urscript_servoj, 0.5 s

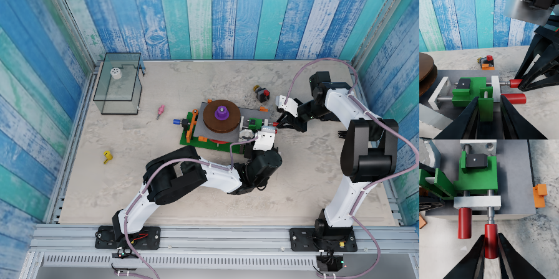R joints 1 107 79 -54 -37 -75, 368 -193 103, 10 61 -79, 98 -18 -2, 14. L joints -69 125 71 36 -58 -15, 319 -126 121, 97 -17 -17, -17 -98 2, 23. Camera -177 29 949, 49 2 -87, 2 -100 -2
servoj([0.0227, 1.8624, 1.3748, -0.9340, -0.6503, -1.3161]) # right
rq_move(216) # right
servoj([-1.2068, 2.1780, 1.2313, 0.6343, -1.0056, -0.2697]) # left
rq_move(191) # left

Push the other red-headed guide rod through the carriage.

servoj([0.0588, 1.8632, 1.3782, -0.9056, -0.6534, -1.2827]) # right
rq_move(255) # right
rq_move(193) # left
